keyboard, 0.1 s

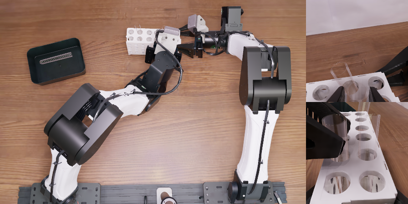R 64 834 434, -98 16 8, 8 1 100, 52. L 37 789 417, 19 29 94, 98 3 -20, 22. Camera 906, -1 97 26, 100 1 0

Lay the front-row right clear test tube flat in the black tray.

R> x41 L> r1 x17
